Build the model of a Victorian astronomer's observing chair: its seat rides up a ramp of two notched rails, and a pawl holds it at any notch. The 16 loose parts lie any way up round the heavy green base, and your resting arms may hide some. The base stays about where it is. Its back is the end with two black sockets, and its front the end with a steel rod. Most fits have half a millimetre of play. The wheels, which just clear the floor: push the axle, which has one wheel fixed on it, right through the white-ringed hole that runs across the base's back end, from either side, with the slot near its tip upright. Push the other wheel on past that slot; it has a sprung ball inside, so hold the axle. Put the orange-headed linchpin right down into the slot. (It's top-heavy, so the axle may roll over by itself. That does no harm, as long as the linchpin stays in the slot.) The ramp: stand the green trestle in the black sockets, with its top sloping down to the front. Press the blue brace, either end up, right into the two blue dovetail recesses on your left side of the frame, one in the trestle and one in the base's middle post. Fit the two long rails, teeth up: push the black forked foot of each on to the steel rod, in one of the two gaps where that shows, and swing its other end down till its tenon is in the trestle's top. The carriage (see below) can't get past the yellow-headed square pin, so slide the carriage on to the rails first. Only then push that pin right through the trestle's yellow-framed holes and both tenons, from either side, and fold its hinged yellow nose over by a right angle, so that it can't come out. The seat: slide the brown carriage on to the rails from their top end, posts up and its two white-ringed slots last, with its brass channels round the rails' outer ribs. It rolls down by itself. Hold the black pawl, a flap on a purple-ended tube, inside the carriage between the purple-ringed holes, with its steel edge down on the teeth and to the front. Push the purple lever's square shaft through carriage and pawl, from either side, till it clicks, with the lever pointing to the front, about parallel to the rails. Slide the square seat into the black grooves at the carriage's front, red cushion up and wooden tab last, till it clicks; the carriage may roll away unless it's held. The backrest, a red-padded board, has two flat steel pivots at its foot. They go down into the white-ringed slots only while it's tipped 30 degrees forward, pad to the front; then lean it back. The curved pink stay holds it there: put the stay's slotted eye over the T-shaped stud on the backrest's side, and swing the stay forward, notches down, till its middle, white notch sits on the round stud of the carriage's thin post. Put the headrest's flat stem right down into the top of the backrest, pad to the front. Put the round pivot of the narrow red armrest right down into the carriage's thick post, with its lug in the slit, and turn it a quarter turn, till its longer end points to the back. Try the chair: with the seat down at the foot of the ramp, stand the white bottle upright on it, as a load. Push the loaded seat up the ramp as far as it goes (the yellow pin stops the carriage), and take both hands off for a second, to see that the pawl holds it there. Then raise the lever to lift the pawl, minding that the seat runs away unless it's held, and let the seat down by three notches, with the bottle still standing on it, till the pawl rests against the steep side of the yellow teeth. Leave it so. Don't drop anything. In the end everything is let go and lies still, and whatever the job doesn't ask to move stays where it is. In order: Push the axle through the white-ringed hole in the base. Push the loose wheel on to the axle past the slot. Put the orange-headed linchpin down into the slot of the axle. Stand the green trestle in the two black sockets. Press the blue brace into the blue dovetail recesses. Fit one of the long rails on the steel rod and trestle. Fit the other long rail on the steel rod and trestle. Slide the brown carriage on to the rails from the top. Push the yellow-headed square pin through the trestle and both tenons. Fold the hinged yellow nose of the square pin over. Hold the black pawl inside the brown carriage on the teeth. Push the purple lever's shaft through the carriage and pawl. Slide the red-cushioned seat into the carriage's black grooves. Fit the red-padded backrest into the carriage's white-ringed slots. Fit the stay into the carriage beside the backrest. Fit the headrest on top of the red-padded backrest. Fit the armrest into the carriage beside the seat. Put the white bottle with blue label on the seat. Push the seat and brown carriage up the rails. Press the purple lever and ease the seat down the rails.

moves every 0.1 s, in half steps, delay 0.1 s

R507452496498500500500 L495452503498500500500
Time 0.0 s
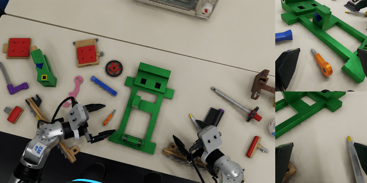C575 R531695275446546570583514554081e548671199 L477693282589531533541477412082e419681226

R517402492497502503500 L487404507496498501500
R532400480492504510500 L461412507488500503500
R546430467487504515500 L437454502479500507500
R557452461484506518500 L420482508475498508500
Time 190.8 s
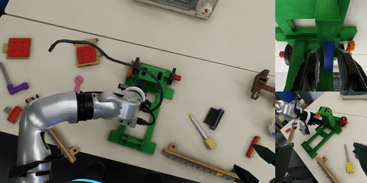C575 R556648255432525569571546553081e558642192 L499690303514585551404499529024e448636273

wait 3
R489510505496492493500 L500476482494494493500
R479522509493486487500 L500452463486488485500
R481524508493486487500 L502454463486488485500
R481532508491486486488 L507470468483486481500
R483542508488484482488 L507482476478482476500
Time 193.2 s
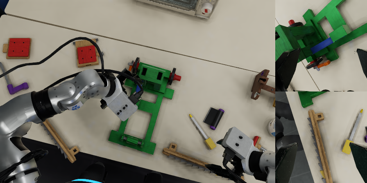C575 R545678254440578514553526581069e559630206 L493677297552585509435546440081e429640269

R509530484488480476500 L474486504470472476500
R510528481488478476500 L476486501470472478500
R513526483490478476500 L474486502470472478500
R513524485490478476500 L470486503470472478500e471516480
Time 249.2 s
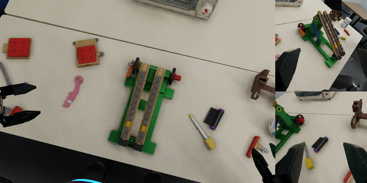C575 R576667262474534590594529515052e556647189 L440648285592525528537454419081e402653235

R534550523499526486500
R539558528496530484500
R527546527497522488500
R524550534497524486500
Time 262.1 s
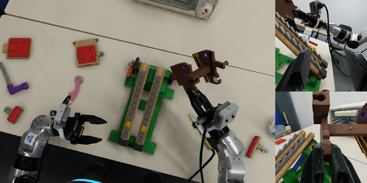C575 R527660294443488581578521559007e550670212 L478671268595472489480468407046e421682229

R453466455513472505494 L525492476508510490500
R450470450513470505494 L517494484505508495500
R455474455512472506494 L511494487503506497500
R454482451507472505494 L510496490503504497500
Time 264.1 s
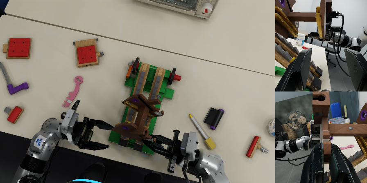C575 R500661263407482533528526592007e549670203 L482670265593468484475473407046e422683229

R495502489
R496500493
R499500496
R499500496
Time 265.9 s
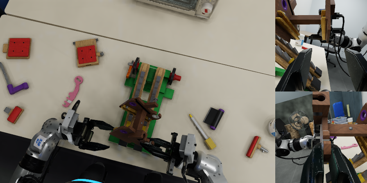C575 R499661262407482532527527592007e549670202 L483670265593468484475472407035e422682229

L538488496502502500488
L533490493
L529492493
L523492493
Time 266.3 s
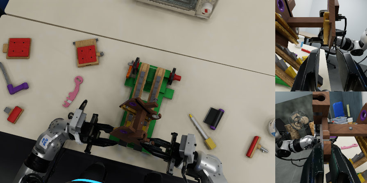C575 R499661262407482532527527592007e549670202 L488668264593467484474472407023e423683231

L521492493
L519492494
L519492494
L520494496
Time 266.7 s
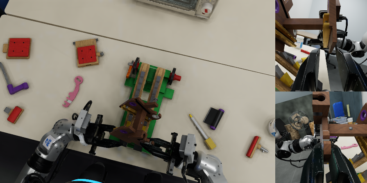C575 R499661262407482532527527592007e549670202 L491667264593467484474472407023e425684231

L516494496
L511496495
L507498496
L505498497
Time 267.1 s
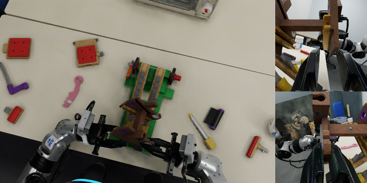C575 R499661262407482532527527592007e549670202 L493666264593467484474472407023e425684232

L503498497
L503498497
L503498497
L503498497
L503498497
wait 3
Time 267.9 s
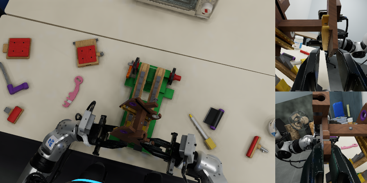C575 R499661262407482532527527592007e549670202 L493666263593468483474473407023e426684232

L500500500500500500476
L500500500500500500476
L500500500500500500491
hold
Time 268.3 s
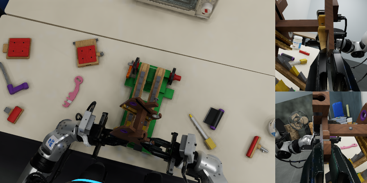C575 R499661262407482533527527592007e549670202 L493666263593468482473474407004e426684232

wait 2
R500500498500500500514
R500498500500500500514
R512502497500500500510
R523508495
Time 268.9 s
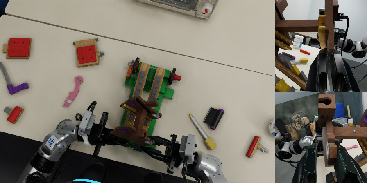C575 R499660261407481531526526593019e549670201 L493666263593468483474473407004e426684232

R531512493
R532512495
R528512498
R524510499
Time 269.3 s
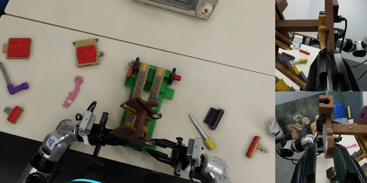C575 R504661259407480531525526593019e549669200 L493666263593468483474473407004e426684232

R522510499
R522510499495504497500
R520510500495504497500
R520510500
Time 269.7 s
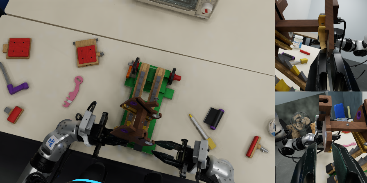C575 R507661258407480531525526593019e550668199 L493666263593468483474473407004e426684232

R515510501
R511510504
R507508505
R505508505
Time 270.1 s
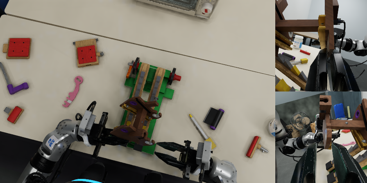C575 R508662258407480531525526593019e550668198 L493666263593468483474473407004e426684232

R505508505
R505508505
R505508505
R505506505
R503506505
R503506503
R503506503
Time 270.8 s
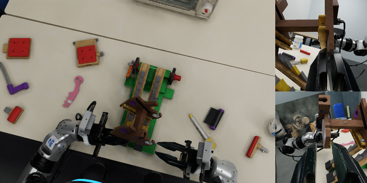C575 R509662258407481532526527593019e550668198 L493666263593468483474473407004e426684232

R503506503
R503506503
R503506503
R503506503
R503506503
R500504502
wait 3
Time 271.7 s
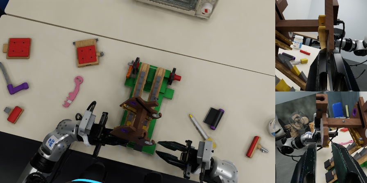C575 R509662259407481533527527592019e550668198 L493666263593468483474473407004e425684232

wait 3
R489508505509496486500 L483496508512496510496
R476514510516494472500 L467492518527494519496
R469522515523492464500 L462496523534492525496
R469526517522494462500 L466502524536492525496
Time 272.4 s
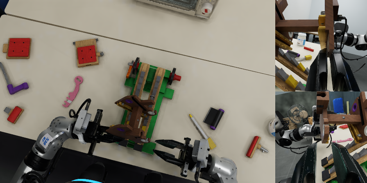C575 R506665260405492529527517595019e551668201 L489665266596478482478482404004e422681234

R472526523524496462500 L473510527535490529496
R472522523524498462500 L476512528537488529496
R473516527527500463500 L476510528537488529496
R475512526529500465500 L474510530540490530496
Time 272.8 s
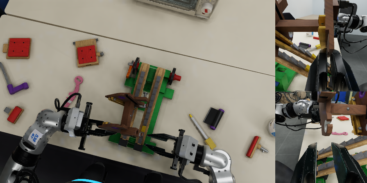C575 R501668264404510528527496596019e552668206 L484667269599497485485498401004e417677237

R478508528531500466538 L475508532540490530496
R480504529532500468538 L475508534538490530496
R482500531532502470524 L473506537537488529496
R483496533534502470506 L472502539540488530496
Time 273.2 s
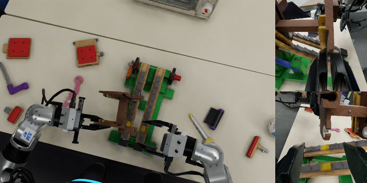C575 R497669269408524531525473593056e552667212 L480669274598518489486517402004e414673239

R483490533535504472500 L472500539540488530496
R485486532537504473500 L472498539540490530496
R489490525528504479500 L472500541539490528496
R492492518519502485500 L474500541537490527496
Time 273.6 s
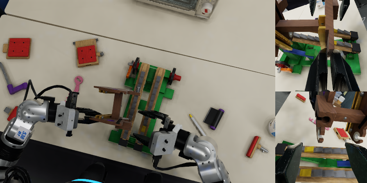C575 R495668275413531539520451584057e552666216 L476669279594535498485536408004e411668241

R494494512510500492500 L479500533527490521496
R497496507505500497500 L484502530522490518496
R499496504 L490504529520492514496
R498496502 L492506528522492514496
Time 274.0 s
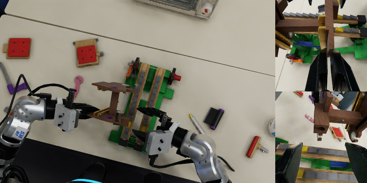C575 R495667276414532540519447582057e552666217 L474670282589545505483546413004e410666242

R498496502 L492508528520492514496
R498496502 L490508527517490513496
R498496502 L493506524514492509496
R498496502 L497506521512494508496
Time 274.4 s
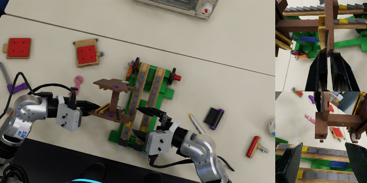C575 R495667276414532541519447582057e552666217 L474672284586549510481551416004e410665243

R498498502 L496504517509494504496
L493500516507494503496
L493498516506492501496
L493498516504492501496
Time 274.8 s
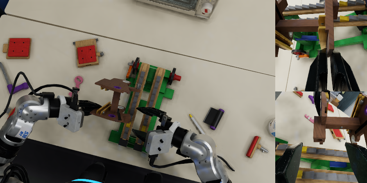C575 R495667276414532541519446582057e552666217 L474672285586550511480553418004e410665243

L493498516504492501496
L493498514504494501496
L493498514504494501496
L493498514504494501496
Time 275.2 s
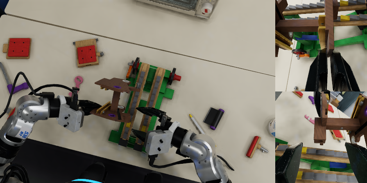C575 R494667276414532540519446582057e552666218 L474672285586550511480553418004e410665243

L493498514502494502496
L493498514502494502496
L494496512502494502496
L494496512502494502496
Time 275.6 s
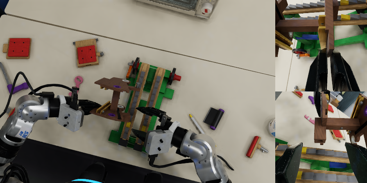C575 R494667276414532540519446582057e552666218 L474672285586550512480553417004e410665243

L494496510504496501496
L496496509
L496496509
L494496510
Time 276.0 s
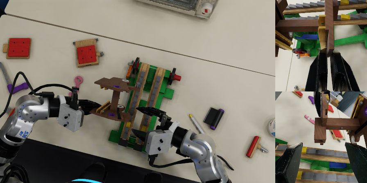C575 R494667276414532540519446582057e552666218 L474672285586550512480553418004e410665243

L494496510
L494496510
L494496510
L496496509
L494496510
L496498509
L496498509
L496498509
L497498507
L497498507
L497498507
R485506505500502500477 L497498507
R471512509498504498477 L497498507
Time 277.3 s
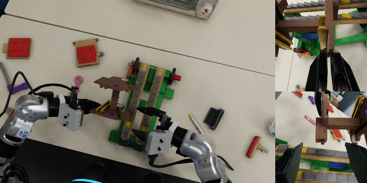C575 R494667276414531541519446582047e552666218 L474672286585550513481554418004e410665243

R469516507498504498488 L497498507
R473516506 L497498507
R477514507 L497498507
R479510507 L497498505
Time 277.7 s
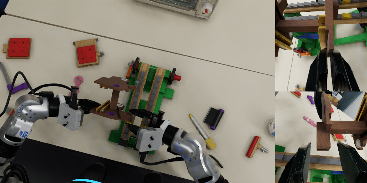C575 R488669278415531542520446582035e550668221 L473672286585550513481554418004e410665243

R485510507 L499498504
R487510507
R487510507
R487508507
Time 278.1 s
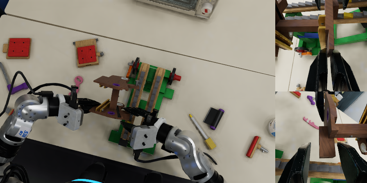C575 R486670279415532542520447582035e548669223 L473672286585550514481554418004e410665243

R489506505
R494504501
hold
hold
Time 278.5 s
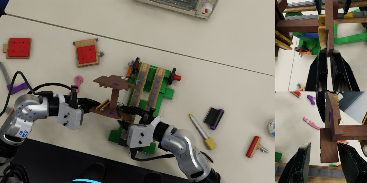C575 R484671280415532542521447582035e548669224 L473672286585550514481554418004e410665243

hold
R500500500500500500465
R500498500500500500465
R500500498500500500480
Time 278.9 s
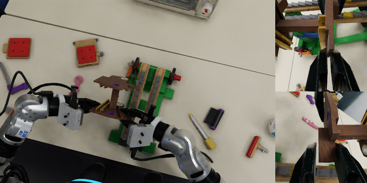C575 R485671280415532543521446582018e548669224 L473672286585551514481554418004e410665243

R500500498500500500483
R500500498500500500483
R500500498498498500483
L498498502500498500514
L497498505500498500514
R499502496 L487496499500500502510
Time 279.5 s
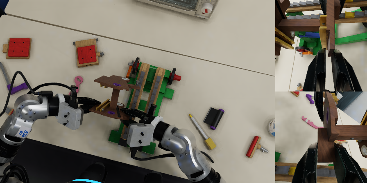C575 R485671280416533542521447582018e548669224 L473671287585550516483555419016e410665243

L478492493
L456480487
L439468483
L456476485
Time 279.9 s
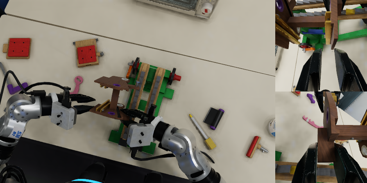C575 R485672280416533542520447582018e548669224 L467668287584551517483556419017e408663241

L479488490
R498496500 L496500491494504501500
L498506490494504501500
L498506490494504501500
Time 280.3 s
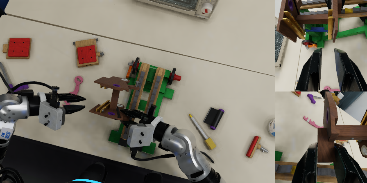C575 R485671280415533542520447582018e548669224 L464666287585550518483557419017e407662240

L498508490494504501500
L498508490494504501500
L498508492494502501500
L500508492494502501500
L500508492494502501500
L500508490494504501500
L500508490494504501500
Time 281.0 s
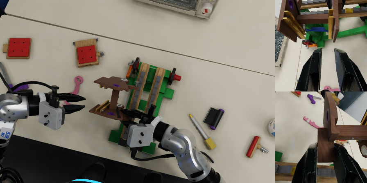C575 R484671280415533542520447582018e548669224 L464666287585550518484557419017e407662240

L500508490494504501500
L500508490494504501500
L500508490494504501500
L500508490494504501500
L500508492494502501500
L499506494
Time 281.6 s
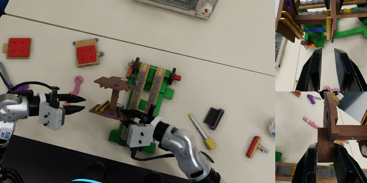C575 R484671280415533542520447582018e548669224 L464666286585550516482556419017e407662240

L499504496
hold
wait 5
R496490509505494495490 L493496504495496497500
R490482519510490492490 L485492507491492496500
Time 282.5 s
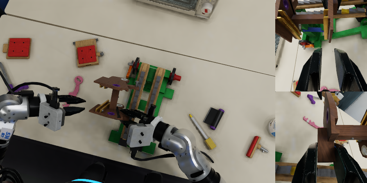C575 R484670281415533542520446582018e547668226 L464666285585551515483554418017e407662239

R485478524512484489490 L480490513487488495500
R487484525511484487490 L478490513485486495500
R490480537516482480490 L471490515480482492500
R490474545521480475490 L465490516474476492500
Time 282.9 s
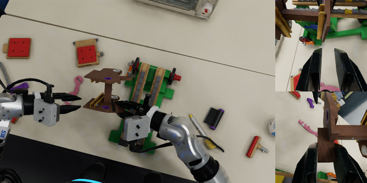C575 R481665286413535535507437578018e545664234 L460665287585549517491547412017e406661239

R493468549524480470490 L463486517471474488500
R496468548522482468490 L463484517471474488500
R500464547523486466490 L464482514470474486540
R502462547523488466490 L466482512470474486540
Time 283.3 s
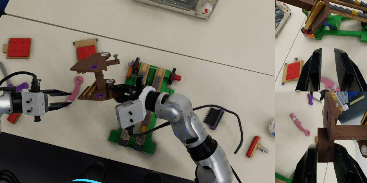C575 R479657294416545530484426565018e541655245 L454663290586547522508530405032e405659238

R508456543523490466490 L467482507470474484540
R510452543523492466490 L467480507469476482530
R513448540525496464490 L468478505469478482517
R517446539525498464490 L469478501467478481506e492476492
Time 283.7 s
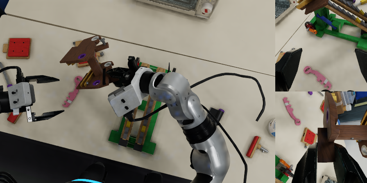C575 R479647301424557533463422550018e537644252 L449660291587543526523510403080e404657236

R523460540525504464490 L473478498467480481500e492478490
R526472543525506464490 L474474496468480478500
R531494546523508464490 L478470495470482478500
R536506549522508462490 L477472491468484478500
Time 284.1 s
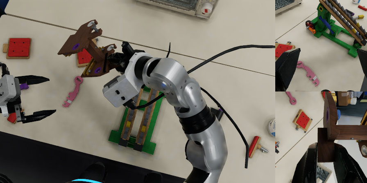C575 R482641307437566542446425537018e532634255 L444656289589537527534487407081e403654235

R542518548522508460490 L481470488468486476500
R545522547524508460490 L482470486468486475500
R549522544522508460490 L485468481468490475500
R552520541519506459490 L485466479468492475500
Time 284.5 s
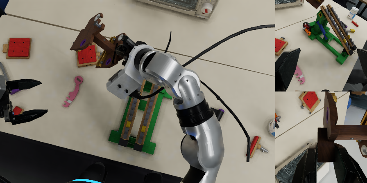C575 R488646314455572552429435529018e529631256 L441651287591529528537464414081e402652234

R555516537517506457490 L491476486480494484500
R561516533515506456490 L494486493490496492500
R566512530512506454490 L498496498
R570508527512506454490
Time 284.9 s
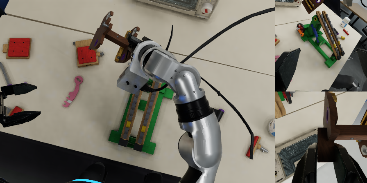C575 R497649320474576559415453523018e527628256 L440648285593525527536454419081e402651234

R577504522510506455490
R582502518508508453490
R585494514506510456490
R580490509505510460490
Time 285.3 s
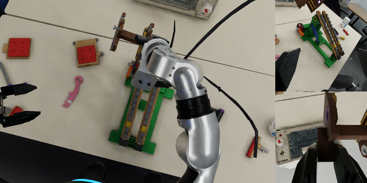C575 R507650322495578562405476521018e525624256 L440648285593525527536454419081e402651234

R567490505503510467490
R554490496503510475490 Le497490495
R547494489503510479490 Le497490495
R534496486505508485490 L500496502
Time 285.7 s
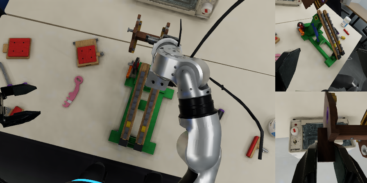C575 R517650321509578562403493524018e526623255 L440649285593526528537453420081e402651233

R520494489504506489490 L500494502
R518492490504506491490
R521492491503508493490
R518494490503508495490
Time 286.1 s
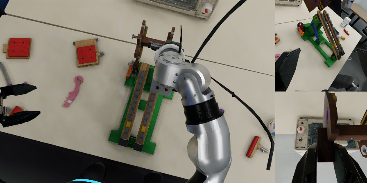C575 R519651319514577562403499523018e531625254 L440649285593525528537453420081e401650233

R510494490502508500490
R508494492502508500490
R510492498502508502490
R513492501504508501490
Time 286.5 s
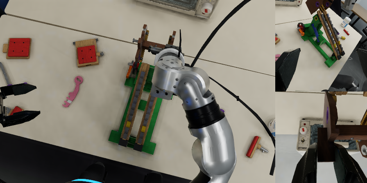C575 R518651317515577562403500523018e533625253 L440649285593525528537454419081e401650233

R515492503504508501490
R513492503504506501490
R513490503502506502490
R513492503502508500490
